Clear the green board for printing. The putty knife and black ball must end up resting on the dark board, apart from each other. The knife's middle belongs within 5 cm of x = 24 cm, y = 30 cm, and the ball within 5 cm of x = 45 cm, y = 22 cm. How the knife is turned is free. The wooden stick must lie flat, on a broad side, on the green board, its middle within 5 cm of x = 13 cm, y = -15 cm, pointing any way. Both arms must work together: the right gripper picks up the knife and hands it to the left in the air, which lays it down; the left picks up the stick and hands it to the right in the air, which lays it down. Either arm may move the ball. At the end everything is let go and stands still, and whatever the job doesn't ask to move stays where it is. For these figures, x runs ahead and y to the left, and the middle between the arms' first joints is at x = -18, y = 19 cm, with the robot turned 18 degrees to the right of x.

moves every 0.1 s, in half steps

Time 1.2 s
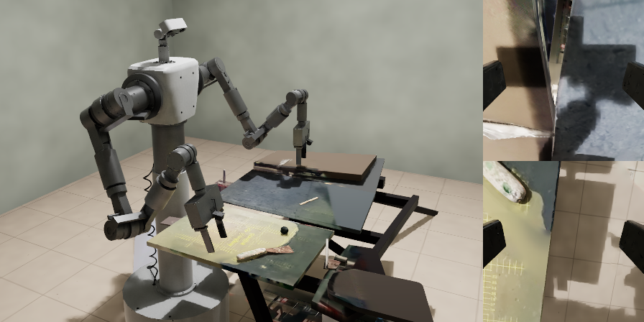C520 R478698587528595489464500407094e410683595 L569695783503600498466500406094e518669809

R507502502500494500500e501498497
R521506511500476500500e506496494
R540510517498458501500e510492486
R553514523500446500500e515486477
R561518527502436499500e516484473
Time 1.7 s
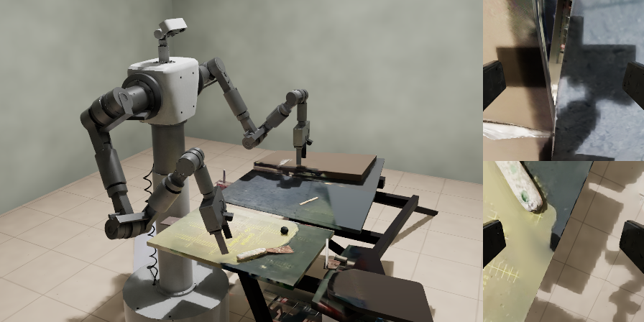C520 R487700589530595499497499400094e412681592 L569695783503600498466500406094e518669809

R561518527501434497500e517482470
R554516527502440495500e515482471
R547514525502448495500e515484476
R535510521503460497500e512486481
R521506516503478497500e507492489
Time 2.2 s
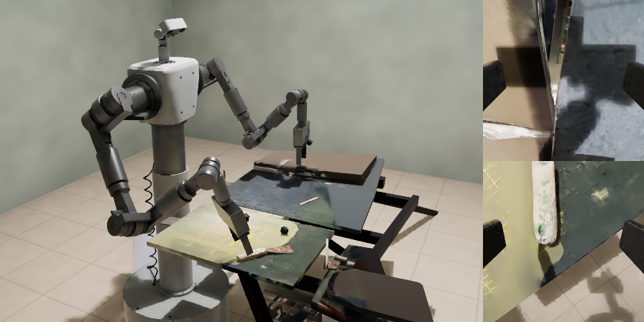C520 R500703594531594514542500409094e415677585 L569695783503600498466500406094e518669809

R508504510501492497500e501498497
R501502508
R498502507
R498502507
R499502509
R499502509
R498502505
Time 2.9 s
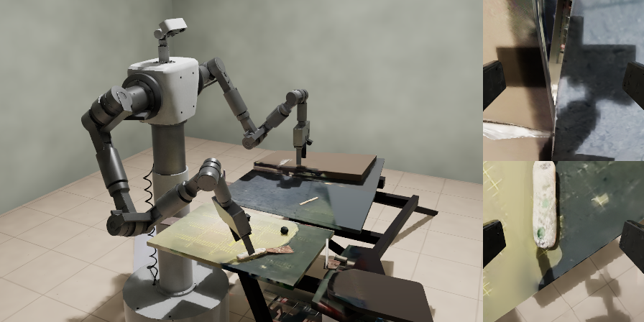C520 R500703594531594515544499410094e415677584 L569695783503600498466500406094e518669809

hold
hold
hold
R501508508501500502466
R501516515501500502466
R501518519500500500484
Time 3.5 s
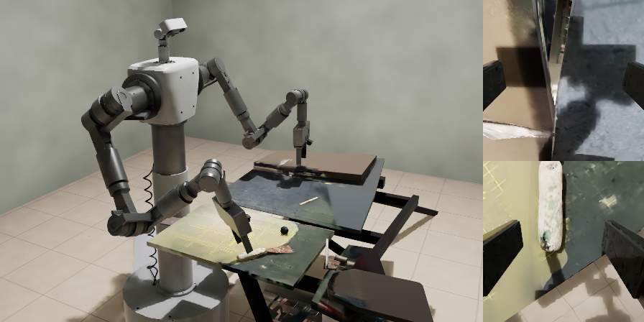C520 R500705596531594515545500411063e415678586 L569695783503600498466500406094e518669809

R501520519
R502520518
R502520516
R501522515
R500524513
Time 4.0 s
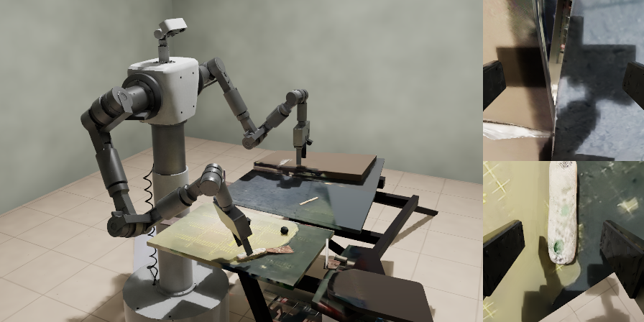C520 R501711601531594515545500411061e413680589 L569695783503600498466500406094e518669809

R498526507
R499526503
R500524500
R500522500
R498518501
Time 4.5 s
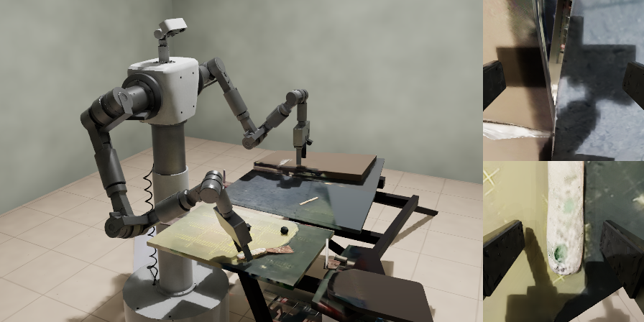C520 R501717601531594515544500410061e410682590 L569695783503600498466500406094e518669809

R500514500
R500508500500498500460
R500502500500498500460
R500500500500500500460
R500500500500500500471
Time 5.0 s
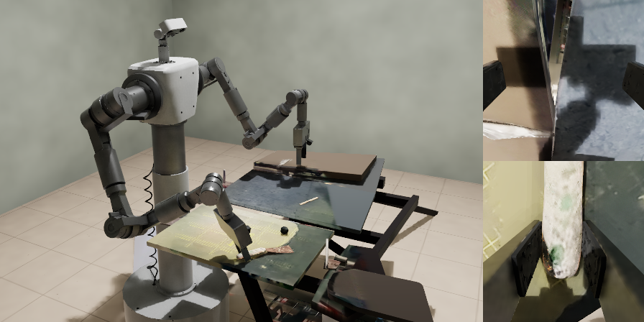C520 R501718601531594515545500411029e409682591 L569695783503600498466500406094e518669809

R500500500500500500472
R500500500500500500472
R501490502
R500478500
R500472500
R500472500
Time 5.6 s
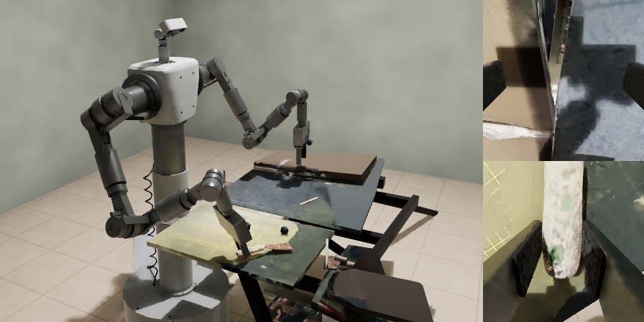C520 R500715602530594515546500411029e411681590 L569695783503600498466500406094e518669809

R500472500
R500472500
R502472499
R502472499
R500472500
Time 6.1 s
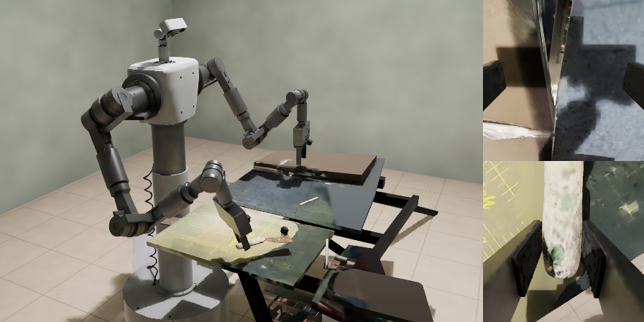C520 R500707602530594516546500411029e415679589 L569695783503600498466500406094e518669809

R500472500
R502472499
R502474499
R500484500
R500496500
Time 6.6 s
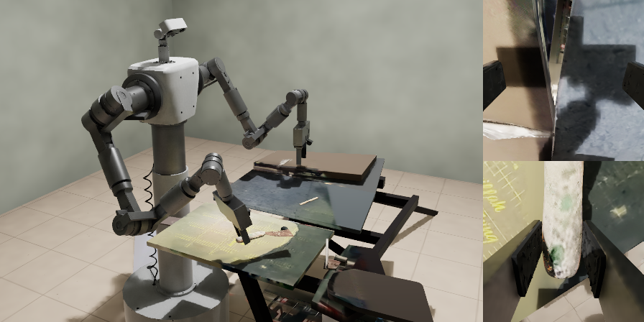C520 R500702601530594515546500411029e418678588 L569695783503600498466500406094e518669808

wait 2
L499500496e501500497
L496500482499496503500e500498489
L491498465497492503500e503496480
L487496447496488506500e504492469
L484494431496486506500e505490460
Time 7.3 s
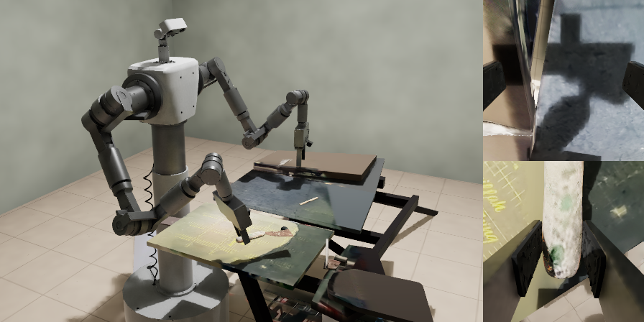C520 R500702601530594515546500411029e418678588 L567695775500600496474497404094e519668803

L480490420496484508500e504486454
L472486412495482510500e504484447
L469482403495480510500e502482442
L464478400497478510500e501478438
L461474399499478509500e500476436
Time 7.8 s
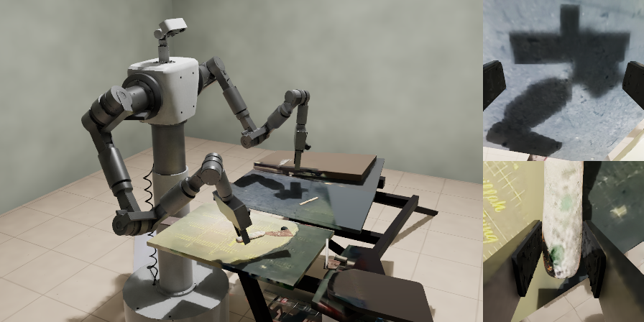C520 R500702601530594515546500411029e418678588 L559690751492599493494492400094e519663789

L457472399501478508500e500472436
L454470402501478508500e498470437
L451466407501480508500e496468437
L452466413503480508500e495468438
L452466420505480507500e494466443
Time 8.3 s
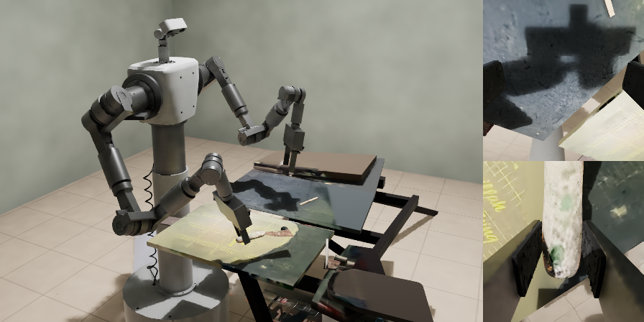C520 R500702601530594515546500411029e418678588 L547682726486599492517495402094e518656773

L455466429506482506500e494468447
L458468438506484504500e494470453
L463472450503486503500e493476462
L469478460503490501500e494482470
L479484471503492501500e494486479
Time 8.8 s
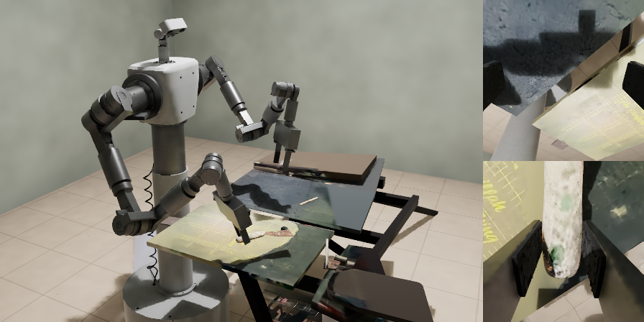C520 R500702601530594515546500411029e418678588 L537676713484599494530499405094e517649763

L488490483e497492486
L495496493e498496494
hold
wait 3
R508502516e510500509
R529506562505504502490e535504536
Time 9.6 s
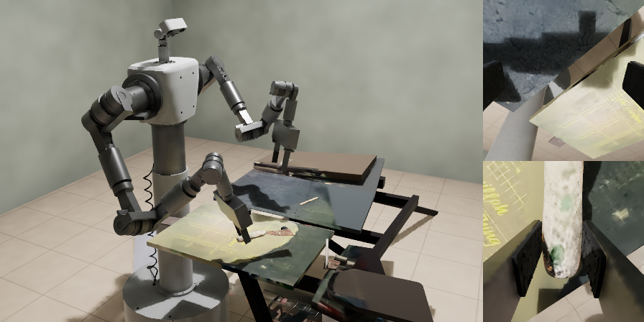C520 R502702605530594516544501410029e421678591 L536675711484598494531500405094e517648761

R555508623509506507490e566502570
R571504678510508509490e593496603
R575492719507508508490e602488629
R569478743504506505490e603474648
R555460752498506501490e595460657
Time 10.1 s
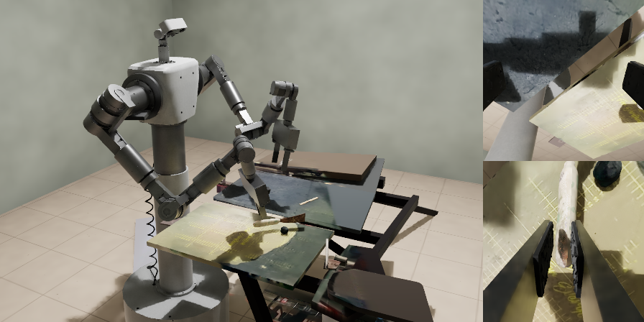C520 R519701656525595519535509407007e442675619 L536675711484598494531500405094e517648761

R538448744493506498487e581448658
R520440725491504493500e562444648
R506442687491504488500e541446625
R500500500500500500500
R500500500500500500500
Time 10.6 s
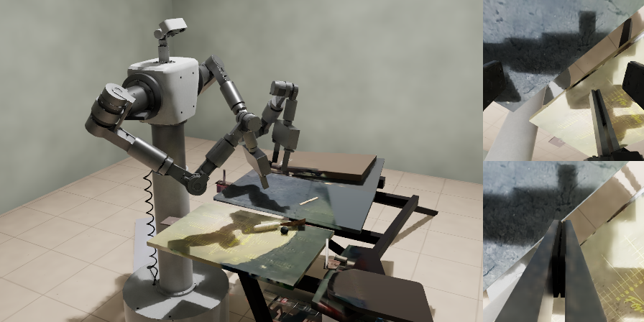C520 R523692693529595515534505406000e454666643 L536675711484598494531500405094e517648761

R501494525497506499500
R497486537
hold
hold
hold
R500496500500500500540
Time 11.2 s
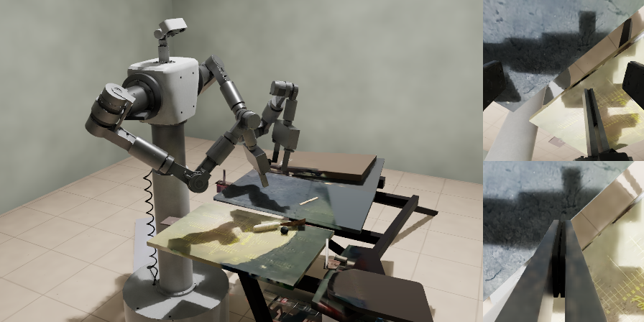C520 R523691696530595513532503405008e455665646 L536675711484598494531500405094e517648761

R500490500500500500540
R500494500500500500540
R502498499500500500540e505496492
R500500500500500500540e505498492
R500500500499500498522
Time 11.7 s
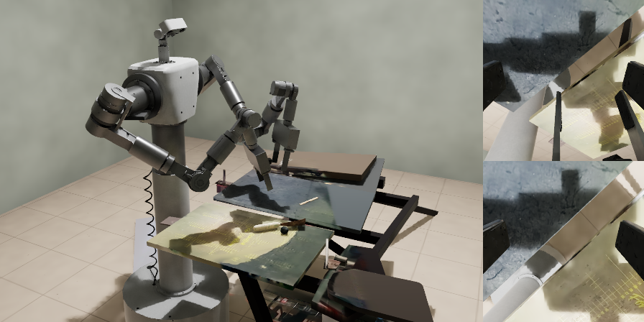C520 R523690696530595513531503405090e456664645 L536675711484598494531500405094e517648761

R500500500500500500507
hold
hold
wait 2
R501508474e493510481
R500530406502504499500e474534433
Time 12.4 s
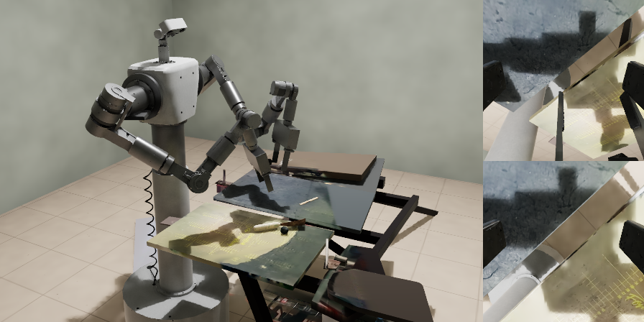C520 R523691691530594513531504405094e454666641 L536675711484598494531500405094e517648761

R490554331501506497500e444558380
R472564289497508497500e421564354
R460554302494506496500e415552367
R466534366495504498500e436530411
R482514445e473512465
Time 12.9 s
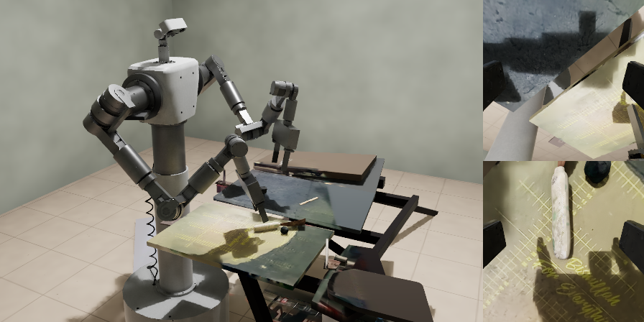C520 R517703650533594509527500404094e439677614 L536675711484598494531500405094e517648761

R496502489
hold
hold
hold
R499510504500498500466
R500520506500498500466
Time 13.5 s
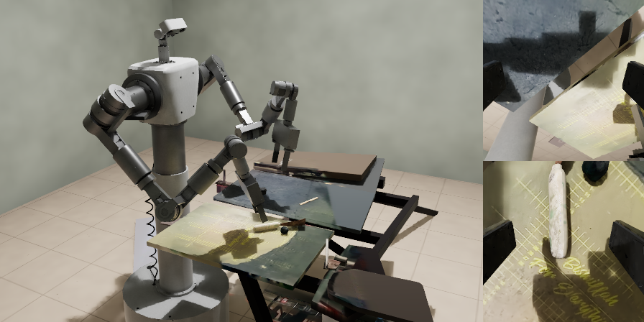C520 R516703649533594510527500404076e438678613 L536675711484598494531500405094e517648761

R500524506500498500484
R498524507
R498524505500498500500
R499524504
R499524504500498500500
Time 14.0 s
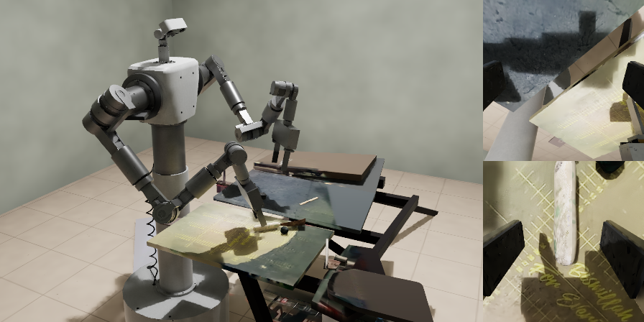C520 R516710651533594511529500404062e434680614 L536675711484598494531500405094e517648761

R499524503
R498526501
R500526500
R500522500
R499518498
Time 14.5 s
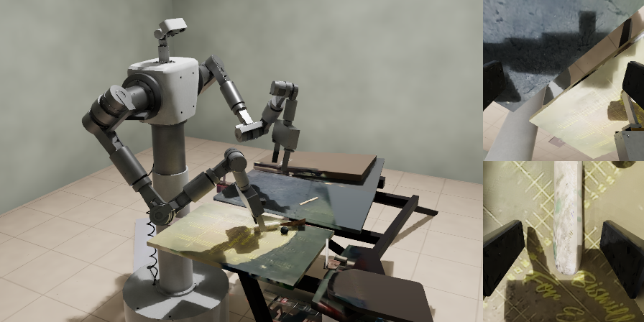C520 R516716652533594511530500404061e431682614 L536675711484598494531500405094e517648761

R500514500
R500514500
R500508500500500500460
R500502500500500500460
R499500498500500500460
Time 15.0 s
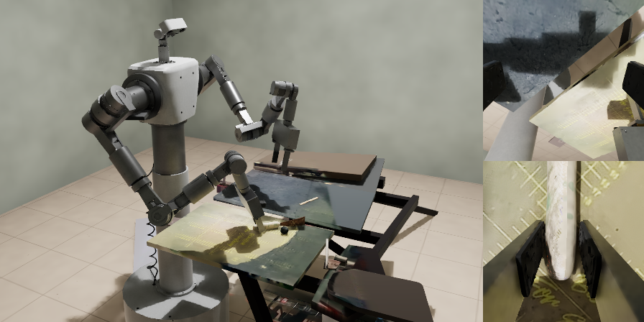C520 R516718652533594511530500404024e430682614 L536675711484598494531500405094e517648761

R499500498500500500474
R500500500500500500479
R500500500500500500479
R500500500500500500479
R500490500
R500478500
R500472500
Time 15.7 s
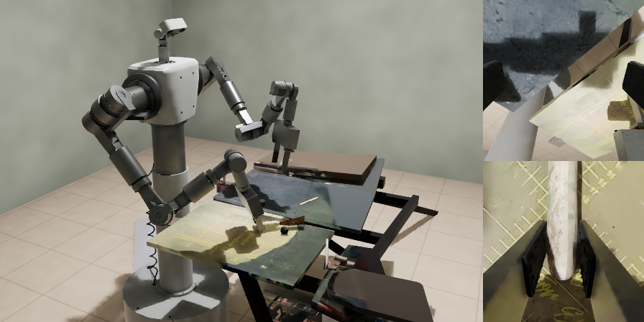C520 R516716651533594510530500405022e431682614 L536675711484598494531500405094e517648761

R502472499
R501472502
R501472502
R500472500
R500472500
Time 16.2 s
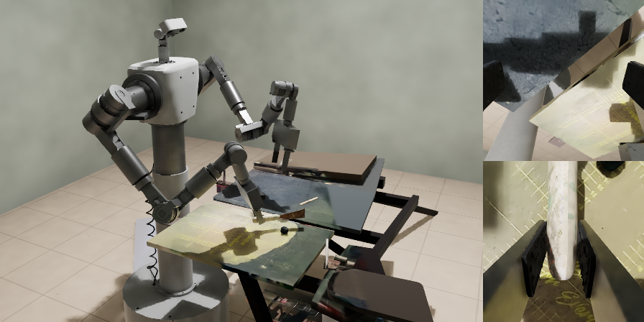C520 R516709651533594510530500405022e434680614 L536675711484598494531500405094e517648761

R501484502
R501496502
hold
hold
R509492524e516494515
R526474589503500501490e548480561
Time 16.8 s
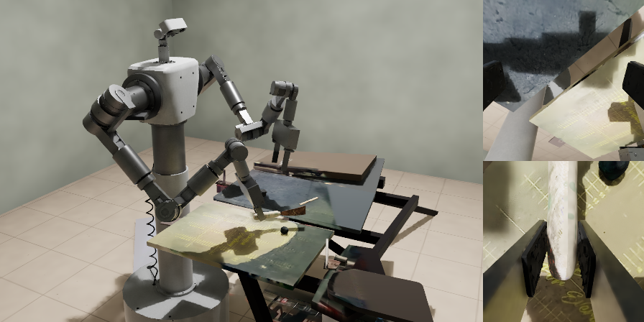C520 R517706656533594510529501404022e438677618 L536675711484598494531500405094e517648761

R540448662505500502490e579458612
R537424708e589438646
R520412714499496498490e578426655
R502420682497496497490e554430636
R496446617497496497490e528450590
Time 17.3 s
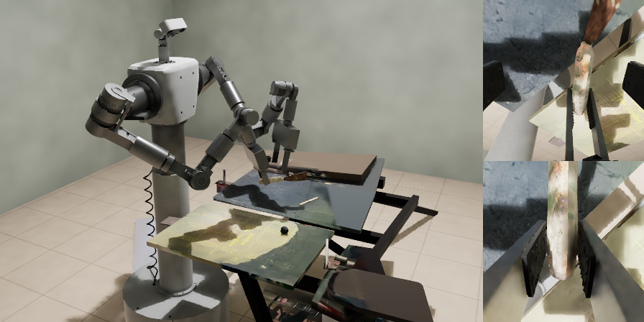C520 R523690700532594512530502405022e455664649 L536675711484598494531500405094e517648761

R498478548e511478536
R499496509
hold
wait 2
L500530500e493518509
L497582499500496500500e482548528
